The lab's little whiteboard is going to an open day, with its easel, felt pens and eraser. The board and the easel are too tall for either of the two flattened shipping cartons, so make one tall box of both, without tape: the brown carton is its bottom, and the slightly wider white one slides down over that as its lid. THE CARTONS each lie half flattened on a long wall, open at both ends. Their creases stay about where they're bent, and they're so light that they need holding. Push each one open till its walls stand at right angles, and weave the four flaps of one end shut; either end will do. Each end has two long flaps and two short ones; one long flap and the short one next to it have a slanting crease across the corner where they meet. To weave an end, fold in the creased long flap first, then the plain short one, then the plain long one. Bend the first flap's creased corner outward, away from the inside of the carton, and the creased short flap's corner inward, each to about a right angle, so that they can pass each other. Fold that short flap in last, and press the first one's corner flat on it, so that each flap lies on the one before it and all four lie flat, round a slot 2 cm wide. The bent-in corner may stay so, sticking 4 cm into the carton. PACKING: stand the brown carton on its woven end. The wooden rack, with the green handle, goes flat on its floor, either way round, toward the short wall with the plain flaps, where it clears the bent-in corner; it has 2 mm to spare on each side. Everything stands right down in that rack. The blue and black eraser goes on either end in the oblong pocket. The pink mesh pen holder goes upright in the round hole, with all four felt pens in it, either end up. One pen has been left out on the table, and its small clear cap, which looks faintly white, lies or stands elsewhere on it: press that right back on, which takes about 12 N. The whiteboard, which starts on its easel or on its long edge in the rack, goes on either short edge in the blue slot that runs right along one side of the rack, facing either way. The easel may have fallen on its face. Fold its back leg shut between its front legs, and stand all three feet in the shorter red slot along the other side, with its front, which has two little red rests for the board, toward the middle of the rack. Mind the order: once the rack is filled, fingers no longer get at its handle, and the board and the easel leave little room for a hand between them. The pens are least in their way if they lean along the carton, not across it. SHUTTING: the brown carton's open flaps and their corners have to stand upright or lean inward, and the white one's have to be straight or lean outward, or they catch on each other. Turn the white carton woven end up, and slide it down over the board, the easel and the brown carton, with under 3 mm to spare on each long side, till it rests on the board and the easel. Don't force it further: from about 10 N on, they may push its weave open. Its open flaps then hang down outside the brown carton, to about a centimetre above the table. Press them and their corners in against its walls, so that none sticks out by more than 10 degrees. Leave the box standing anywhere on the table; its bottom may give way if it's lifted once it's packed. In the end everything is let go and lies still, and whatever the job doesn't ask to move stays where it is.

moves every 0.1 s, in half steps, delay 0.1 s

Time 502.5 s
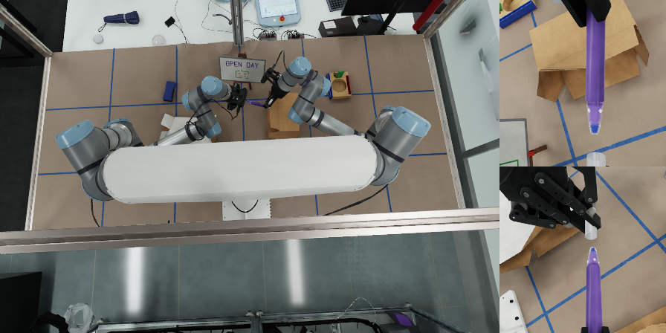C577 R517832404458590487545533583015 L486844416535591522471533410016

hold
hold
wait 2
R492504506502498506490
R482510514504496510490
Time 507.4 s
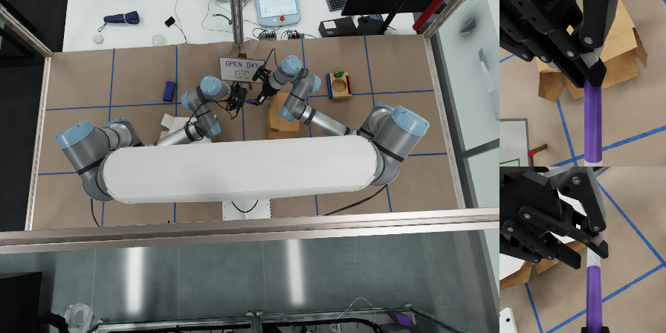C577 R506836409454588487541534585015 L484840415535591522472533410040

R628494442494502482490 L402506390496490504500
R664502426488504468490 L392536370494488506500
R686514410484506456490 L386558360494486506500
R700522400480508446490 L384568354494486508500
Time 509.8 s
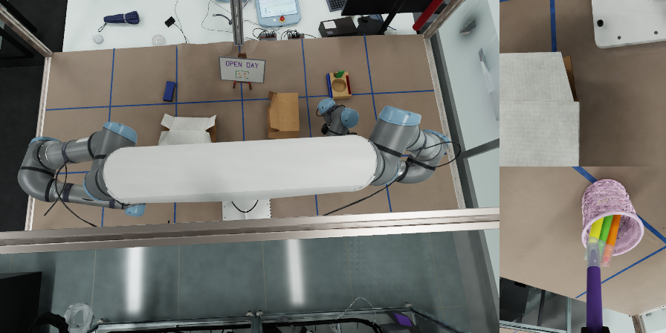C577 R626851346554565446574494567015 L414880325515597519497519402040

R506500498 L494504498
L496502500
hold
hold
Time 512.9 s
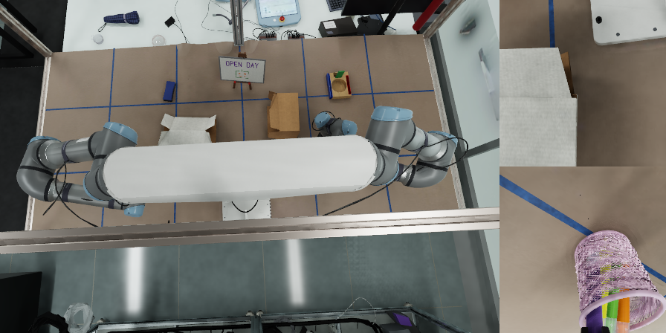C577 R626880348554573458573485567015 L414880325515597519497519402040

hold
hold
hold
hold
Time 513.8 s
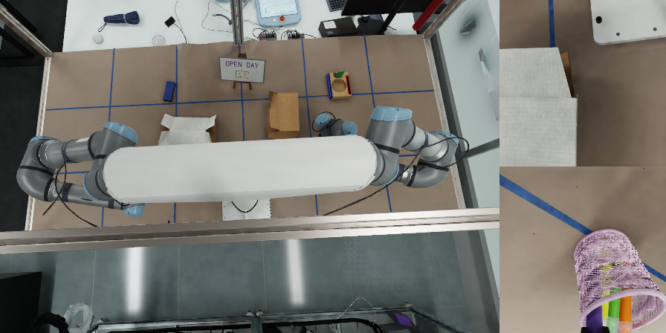C577 R627880347554573458573484566015 L413880325515597519497519402040

hold
hold
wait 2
R500502502502500500521 L500500502500500500460
R500502502502500500521 L500500502500500500460
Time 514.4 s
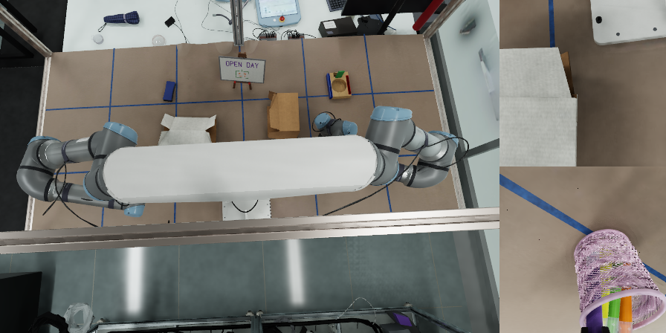C577 R627880347554573458573484567015 L413880325515597519497519402040

R492468506502500500521 L500500502500500500460
R486436512500500500521
R450418522504496508520 L500500500500500500472
R414414530506492516500 L500500500500500500488
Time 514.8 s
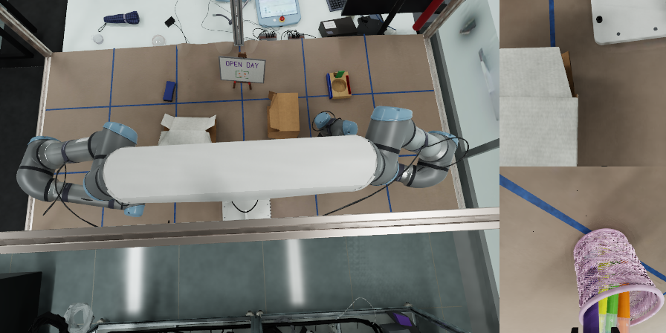C577 R625876348554573458573484566036 L413880325514597519497519402000

R370436538512488526500
R336458544516484534500
R312476548520482540500
R298488550522480542500
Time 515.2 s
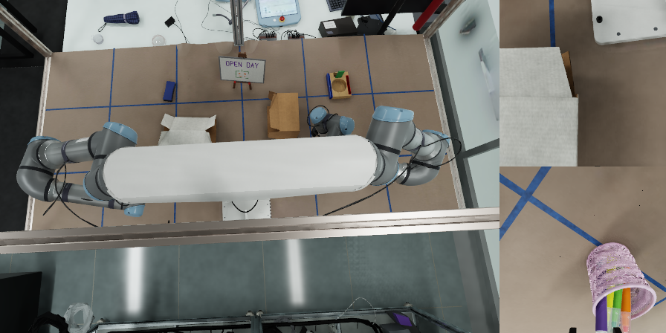C577 R610869353547581465571488569036 L413880325514597519497519402000

R290494550522480544500
R286496550522480546500
R284498550522480546500
R284498550522480546500
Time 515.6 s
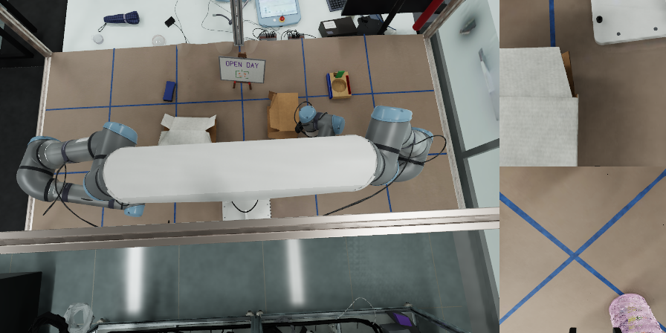C577 R585869359534591477567494574036 L413880325514597519497519402000

R284500550522480546500
R282498550522478546500
R282498550522478546500
R282498550522478546500
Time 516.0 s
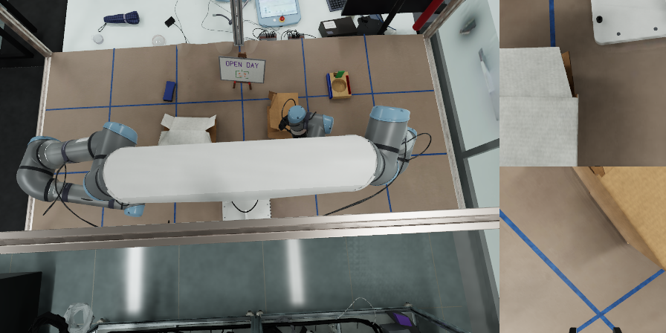C577 R559869366517598488561499579036 L413880325514597519497519402000

R282498548522480546500
R282498548522480546500
R282500548522480546500
R284500548522480546500
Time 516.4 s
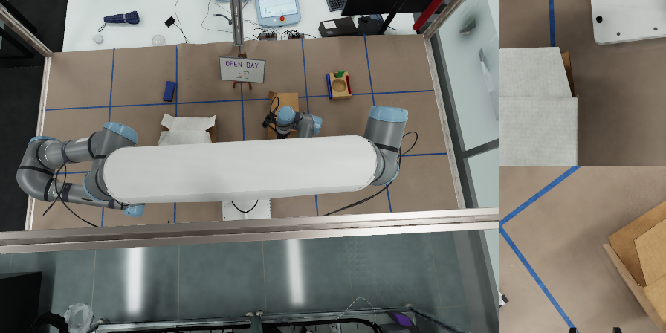C577 R533869372499600498553503584036 L413880325514597519497519402000

R284506548522480546500
R284514548522478546500
R286526548522478546500
R288538548522480544500
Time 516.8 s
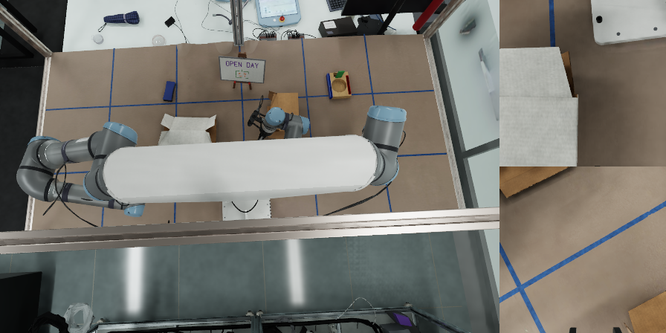C577 R507870379479598506545504589036 L413880325514597519497519402000

R292554546522480544500
R296568544522480542500
R302582542522480542500
R306590542520480542500
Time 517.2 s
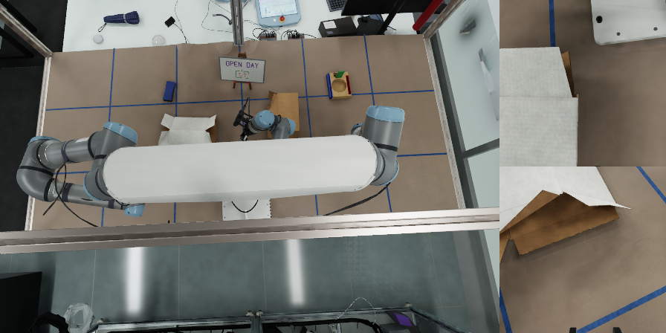C577 R482877385461591512537503593036 L413880325514597519497519402000

R308596540520482542500
R310598540520482540500
R356576530516486530500
R402552518510490520500
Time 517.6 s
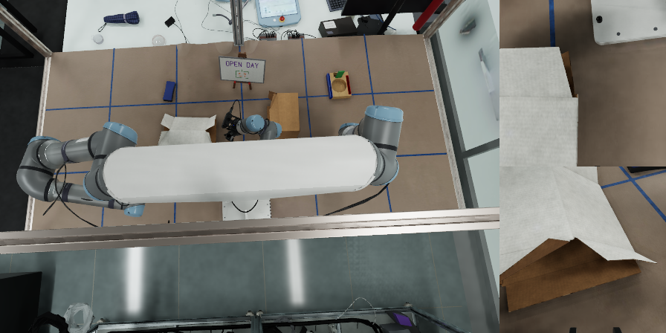C577 R460888390446582516530501595036 L413880325514597519497519402000

R444528508506494512500
R472514502502496506500
R486506498
R492504498
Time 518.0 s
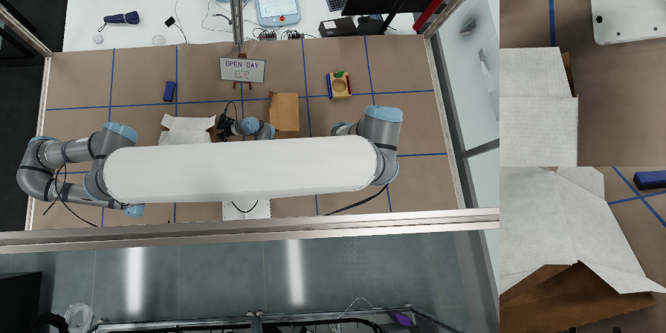C577 R453892392441579517528500596036 L413880325514597519497519402000

R496502496
R498500496
hold
hold
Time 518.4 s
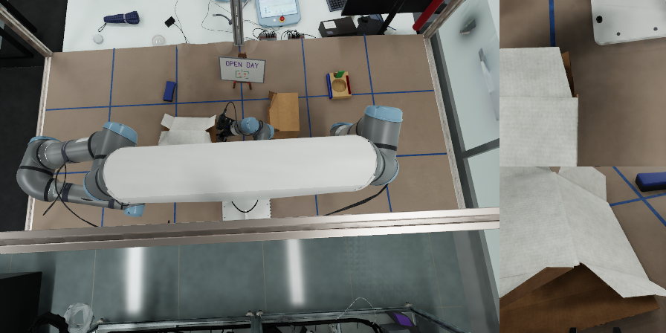C577 R452892391441579516527500596036 L413880325514597519497519402000

hold
hold
hold
hold
R504502502
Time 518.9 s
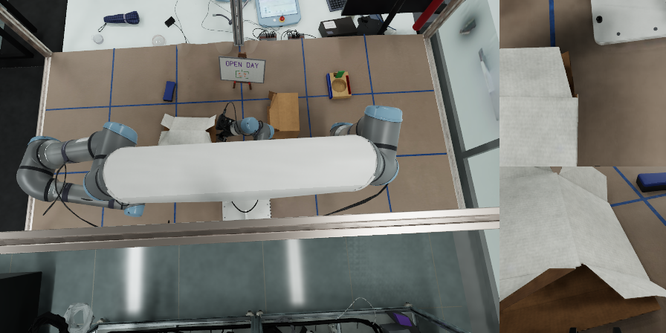C577 R452892391441579516527500596036 L413880325514597519497519402000

R504502502
R504502502
hold
hold
hold
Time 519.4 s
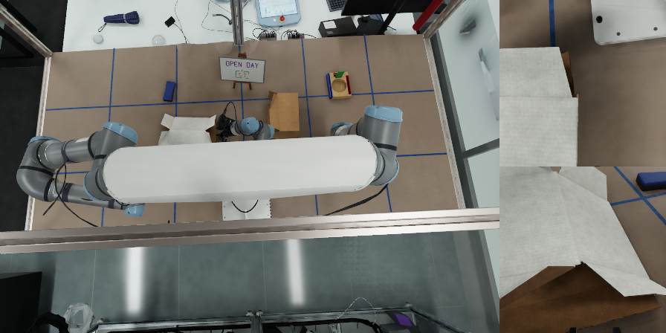C577 R453892391441579516527500596036 L413880325514597519497519402000

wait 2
R480516502500500500524 L500524504
R462534502500500500524 L500550508
R448550502500500500524 L500574512
R436558500502500500524 L500590516
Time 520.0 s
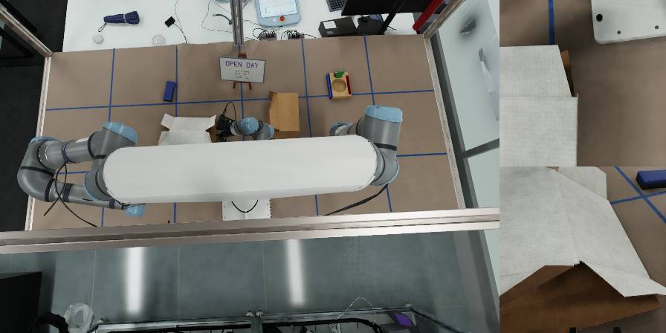C577 R451894392441579516527500596044 L413883325514597519497519402000

R446558496500500500516 L500574514
R460556496 L500552510
R472552496 L500530506
R482548496 L500516504
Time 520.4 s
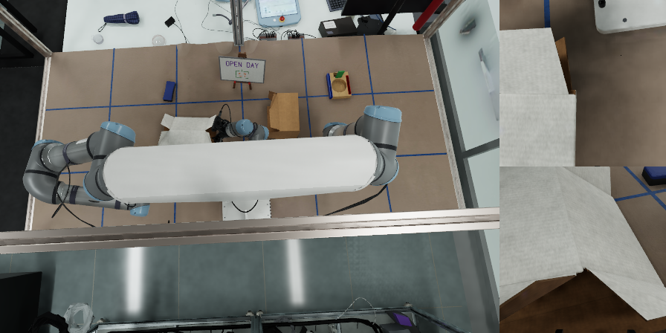C577 R445901392441579517527500596060 L413892327514597519497519402000

R486544496 L500508502
R486542496 L500504502
R490532494
R490522494
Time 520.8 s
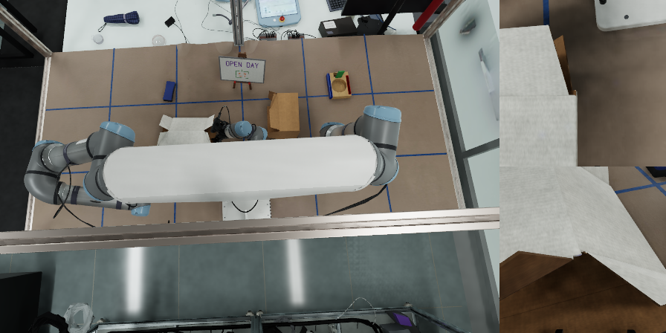C577 R444907392441579517527500596060 L413893327514597519497519402000

R492512494
R494506494
R496502496
R496502494
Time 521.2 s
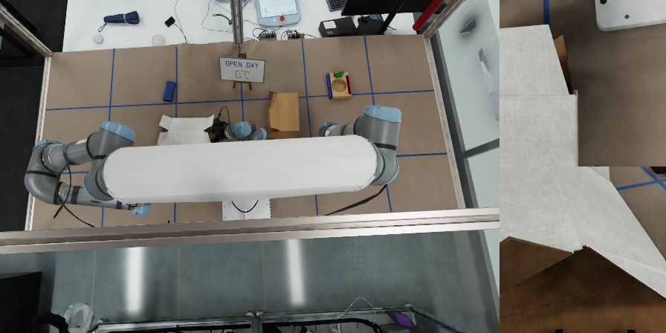C577 R443908392441579517527500596060 L413893327514597519497519402000

R498502494
R498502494
R498502496
R498502496
R498502496
R498502496
R498502496
R498502496
R498502496
R500502496
R500504496
R500504496
R500504496
R500504496
R500504496
R500504496
R500504496
R500504496
R500504496 L500488518498500500500
R500504496 L502474536494500500500
R500504496 L502460552492500502500
R500504496 L504450562490500500500
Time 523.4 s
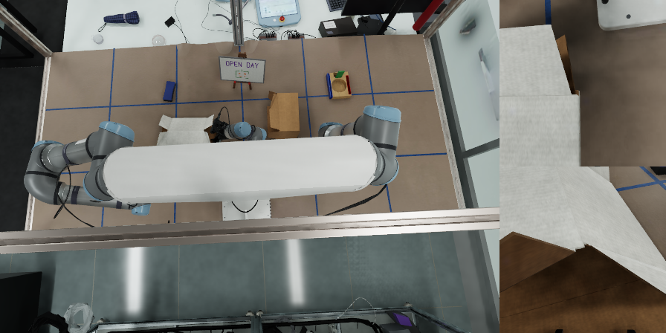C577 R443908392441579517527500596060 L413891329514597517497518402000

R500504496 L504444568488500500500
R500504496 L504444572488500500500
R500504496 L504446576486500500500
R500504496 L504448578486500500500
